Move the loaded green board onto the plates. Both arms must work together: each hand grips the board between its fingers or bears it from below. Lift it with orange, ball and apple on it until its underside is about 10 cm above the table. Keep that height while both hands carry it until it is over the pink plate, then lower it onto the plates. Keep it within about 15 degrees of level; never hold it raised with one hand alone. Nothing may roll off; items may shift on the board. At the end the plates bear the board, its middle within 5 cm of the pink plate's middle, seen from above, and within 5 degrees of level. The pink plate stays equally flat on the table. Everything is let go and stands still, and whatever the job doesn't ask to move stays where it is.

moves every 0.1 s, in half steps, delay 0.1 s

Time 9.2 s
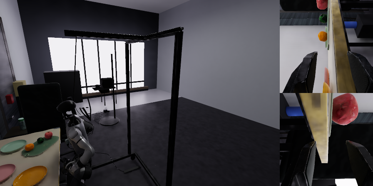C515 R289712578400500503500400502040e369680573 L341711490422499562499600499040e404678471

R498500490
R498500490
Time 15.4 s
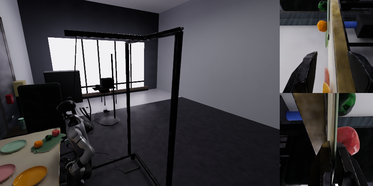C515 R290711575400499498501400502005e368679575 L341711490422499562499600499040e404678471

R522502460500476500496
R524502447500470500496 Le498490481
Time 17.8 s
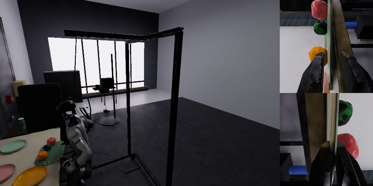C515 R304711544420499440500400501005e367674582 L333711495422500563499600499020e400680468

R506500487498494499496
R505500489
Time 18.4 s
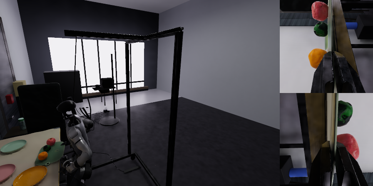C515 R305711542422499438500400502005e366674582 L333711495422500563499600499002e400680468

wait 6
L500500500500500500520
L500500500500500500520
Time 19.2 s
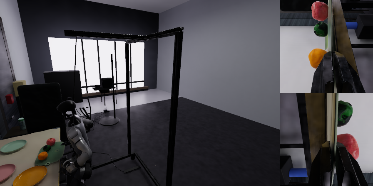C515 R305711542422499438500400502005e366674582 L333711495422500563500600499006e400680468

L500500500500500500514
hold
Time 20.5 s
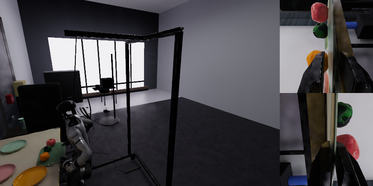C515 R307711540428499430499400502005e364674583 L333710495422500562499600499017e400680468

hold
hold
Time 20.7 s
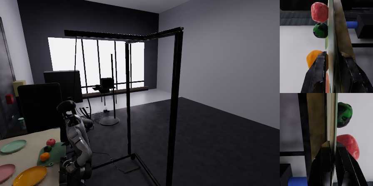C515 R307711540428499430499400502005e364674583 L332710495422500562499600499015e400680468

hold
hold
L500500500500500500485
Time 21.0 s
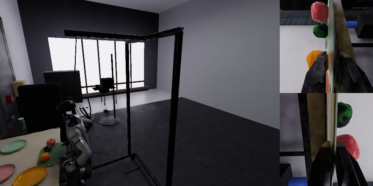C515 R307711540428499430499400502005e364674583 L332710495422500562499600499010e400680468

L500500500500500500485
L500500500500500500495
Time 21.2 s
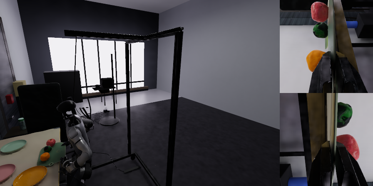C515 R307711540428499430499400502005e364674583 L332711495422500562499600499003e400680468

hold
hold
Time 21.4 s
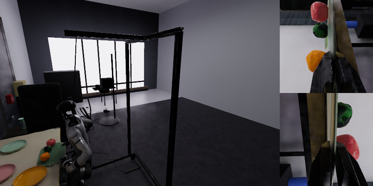C515 R307711540429499430499400502005e364674584 L332711495422500562499600499004e400680468

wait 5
R497486501 L498486499501500503497
R497472501500500504496 L497474501
R496446500496500507496 L495446502499500506497
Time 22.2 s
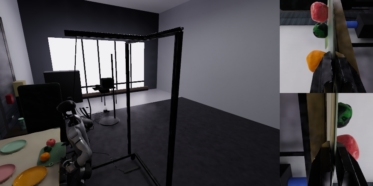C515 R308710540429501430499400500005e365673584 L332710495422501562500600498004e401679468

R491424500495502511496 L490424502499500511497
R482404496493502510496 L479406497500500513497
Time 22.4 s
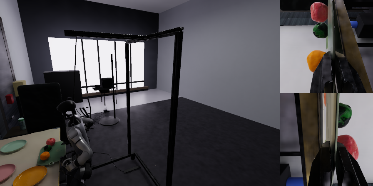C515 R307704540429499430501400501005e366669586 L332703495422500562498600497004e403676467

R473394491496502509496 L473398491501500512497
R457394474495498506496 L462398477503498508497
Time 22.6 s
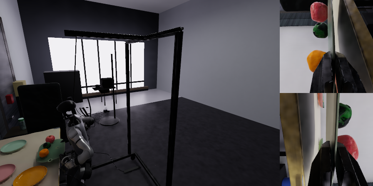C515 R305696539429498430503400501005e367665588 L330695494422499562496600497004e404674465

R446400460495496506496 L453402464503494508497
R439432448496494505496 L450434453502492505497
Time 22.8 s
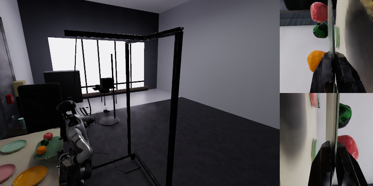C515 R302690536430498428503400500005e366664589 L327690492421499561496600497004e403673463

R437458442496494505496 L451460449502490505497
R441480442495492502496 L457482448503490504497
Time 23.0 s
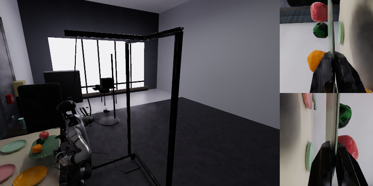C515 R296686531432496427505400501005e362668589 L322686488419498559494600496004e401672460

R446490442496492498496 L459490447504490502497
R446492442495490497496 L458492446504490502497
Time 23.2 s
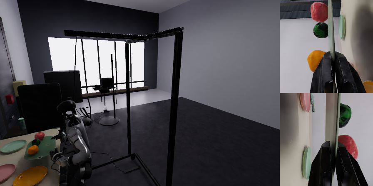C515 R291686526434496425505400501005e356673588 L319686483417497556494600497004e398673459

R446492442495492497496 L458492446502490501497
R446494442495490497496 L458494446502490501497
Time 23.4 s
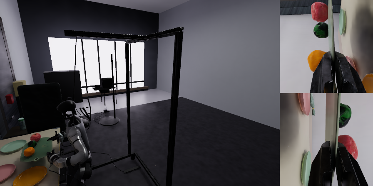C515 R286686521436496423505400501005e350678586 L315686479416497554494600497004e396674457

R447494441496490498496 L458494446502490501497
R447494441496490500496 L458494446501490503497
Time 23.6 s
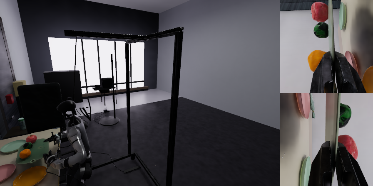C515 R281686515439497421504400501005e343681583 L312686474414497551495600497004e393674455

R447494441494490499496 L458494446501490503497
R445494440495490497496 L458494446501490503497
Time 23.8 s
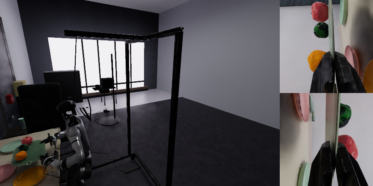C515 R276686510441497419504400501005e336684580 L308686470413497548495600496004e389675454

R445492440495490497496 L457494448501490503497
R446490438494490499496 L457492448501490503497
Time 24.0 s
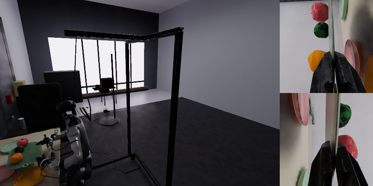C515 R270687503444497417503400501005e329686575 L303687464411497545495600496004e385675453

R446490438494490499496 L455492447501490503497
R446488438494490499496 L455490447501490503497
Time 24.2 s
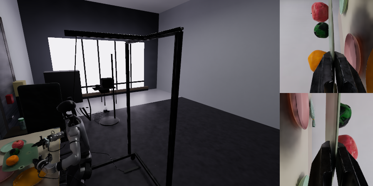C515 R265687498446498416503400501005e323686570 L300687460409498542496600496004e382676452

R446486438494488499496 L455490447501490503497
R445484435493488501496 L456488445501490503497
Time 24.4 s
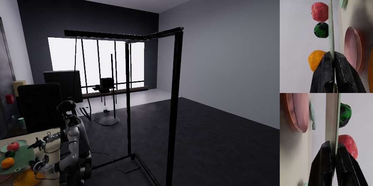C515 R261688493449498414503400500005e317685565 L296687456408498539496600496004e378676451

R447484436493488501496 L456488445501490503497
R453492441494488499496 L459496451501492503497
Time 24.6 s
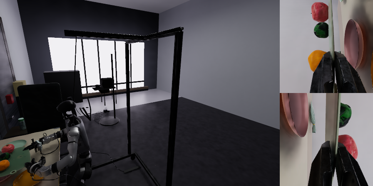C515 R257688488451499413502400500005e313683561 L293688452407499537497600496004e374676450

R460498449494490499496 L465502458499494502497
R467500457492492498496 L472504466499494502497
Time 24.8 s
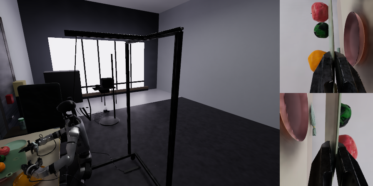C515 R253690484453500412501400500005e308681554 L290690449406500535498600497004e370675450

R476496464491492500496 L478500472
R485496477493494501496 L485502481
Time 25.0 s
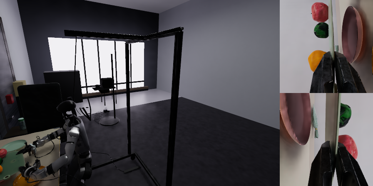C515 R251693481455500411500400500005e305679550 L288692447406501534499600497004e367675450

R492494485493496501496 L490500488500500504497
R495492488493498501496 L493500492
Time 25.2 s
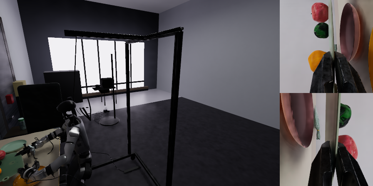C515 R251695481455501411499400499005e305678549 L288693447406501534500600497004e366675450

R494486486492498503496 L491494491498498504497
R493482488489500504496 L490490493
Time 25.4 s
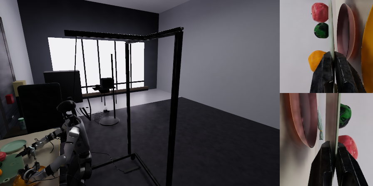C515 R251697481456502410497400499005e305678547 L288695446406502534502600497004e365676451

R493482488491500505496 L491490491497498505497
R493482488491500505496 L490492493499500506497
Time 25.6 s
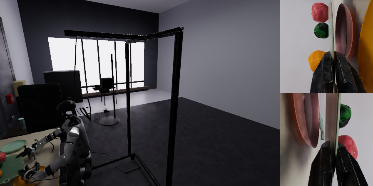C515 R251698481456502410497400499005e304677546 L288696446406503534502600497004e364676451

R494478486491498505496 L490488493499500506497
R495478488492498503496 L490486493
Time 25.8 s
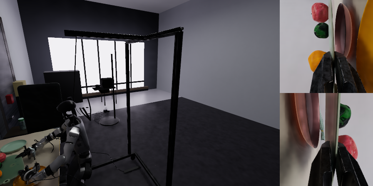C515 R250698481456501410497400501005e304676545 L288697446406502534501600498004e364676451

R496478489494500504496 L492484494
R496478489494500504496 L494484495
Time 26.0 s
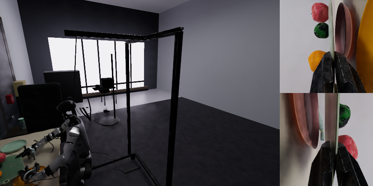C515 R250698481456501410497400501005e304676545 L288697446406502534501600498004e363676451

R496478489494500504496 L494484495
R496480489495500502496 L494484495
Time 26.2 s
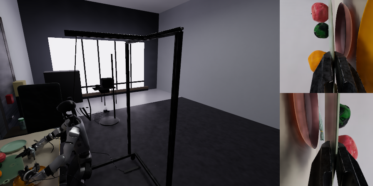C515 R250698481456500410497400501005e304676545 L288697446406502534501600498004e363676451

R496478489494500504496 L494486495
R497478488494500504496 L494486495
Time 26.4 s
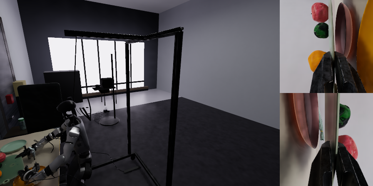C515 R250698481456500410498400501005e304676544 L288696446406502534501600497004e363675451

R499480488 L495488496
R499480488 L497490496
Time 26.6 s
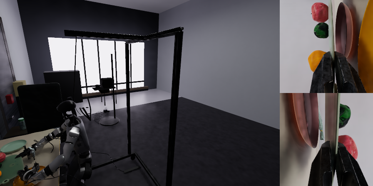C515 R250698481455500411498400501005e304676544 L287696446406502534501600497004e363675451

R499480488 L497490496
R498482490 L498492499
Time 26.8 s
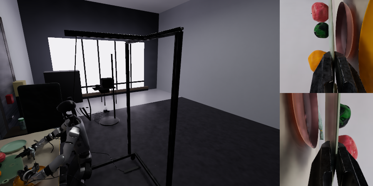C515 R250697480455500411498400501005e304676544 L287696446406502534501600497004e363675451

R499484493 L498494499
R500488496
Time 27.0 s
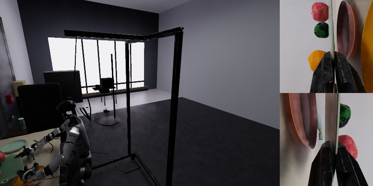C515 R250697480455499411499400502005e303676544 L287695445406501533500600496004e363675451

R502490496
R502492496
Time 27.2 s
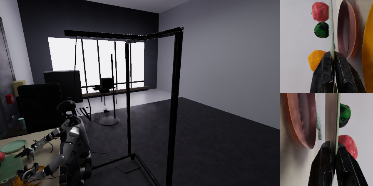C515 R249696480455499411499400502005e303676544 L287695445406500533499600497004e363675451

R501494498
R503496499
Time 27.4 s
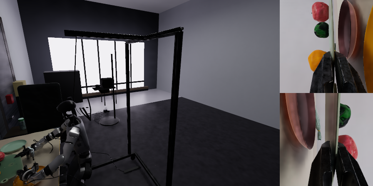C515 R249696480455498411499400502005e303676544 L287695445406500533499600497004e363675451

L501502503
L501502503
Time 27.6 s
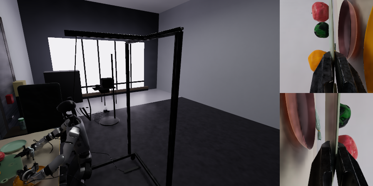C515 R249696480455498411499400502005e303676544 L287694445406500533499600497004e363675451

L501504503
L501504503
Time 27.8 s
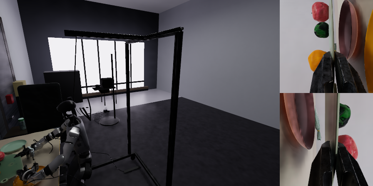C515 R249696480455498411499400503005e303676544 L287694445406500533499600497004e363675451

L501504503
L502504501
L502504501
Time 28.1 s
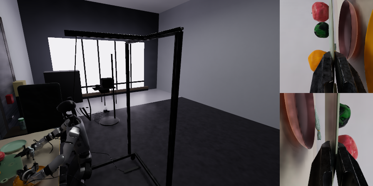C515 R249696480455498411499400503005e303676544 L287694445406500533499600497004e363675451

L502504501
R499502497503498499496 L500506500501500498497
R495504496504498497496 L499508502502498496497
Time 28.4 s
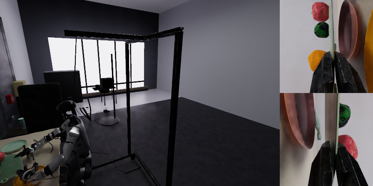C515 R249696480455498411499400503005e303676544 L287694445406500533499600497004e363675451

R493510496507498495496 L497512501505498494497
R489512499508498493496 L496512503507498490497
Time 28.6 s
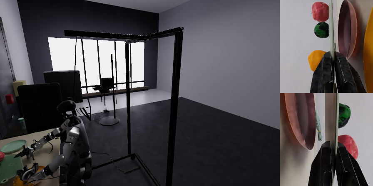C515 R249696479456500410497400502005e303674542 L287695445405501532500600498004e363675451

R494514499508498493496 L496514503507498490497
R494516504508498493496 L498512504507500490497
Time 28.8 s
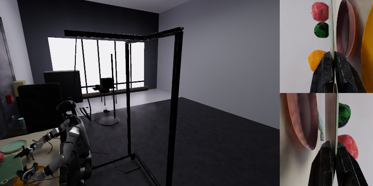C515 R248697479456503410494400500005e302672540 L287696445405502532503600500004e363675451

R496514503508498493496 L498514504507500490497
R497512501510496494496 L499512502506498492497
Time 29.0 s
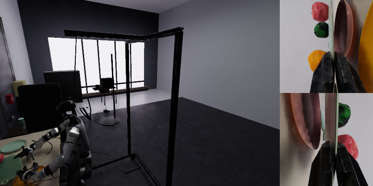C515 R248699479457506410491400497005e301671538 L286697445405505532506600502004e362676451

R497508501506496496496 L499508502505498494497
R498508499505498498496 L499508502504498495497
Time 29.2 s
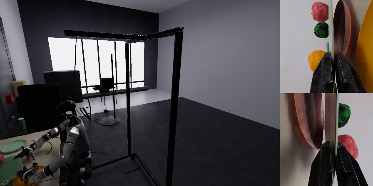C515 R248699479457508410490401496005e301671538 L286697445405505531507600503004e363676451

R498506499 L499508502
R498506499505498498496 L499508502
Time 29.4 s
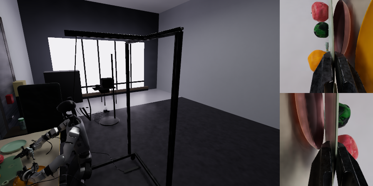C515 R248699479457508410490401496005e301670538 L286697445405506531507600504004e363676451

R498506499503498499508 L499508502502500496509
R498506499 L499508502
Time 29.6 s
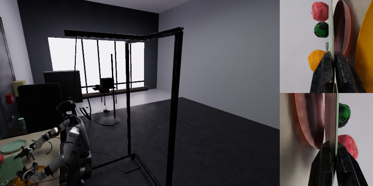C515 R248699479457508410490401496005e301670538 L286697445405506531507600504004e363676451

R497506501 L501508503
R497506501 L501508503
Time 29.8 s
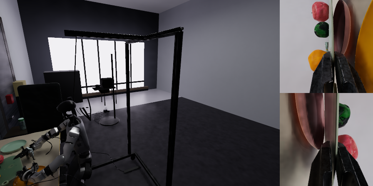C515 R248699479458509410489401496005e301670538 L286697445405506531508600505004e363676451

R497506501 L501506503
R495504502503498499540 L501506503501500498540
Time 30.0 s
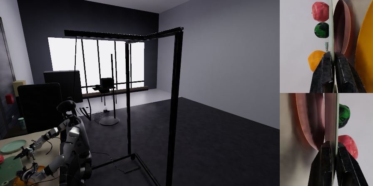C515 R249699479458509410489401495005e301670538 L286697445405506531508600505004e362676451

R494504504502498501540 L501506503501500498540
R487504509502502501540 L502500496500498500540
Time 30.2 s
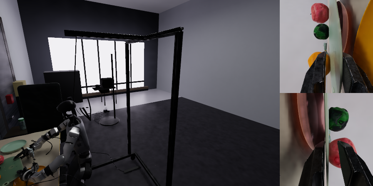C515 R250699478460510409489401495036e301670538 L286698446405507532509599506035e362676452

R488504510501504503540 L502498492497498501540
R489502508501502503533 L502498492497498501529
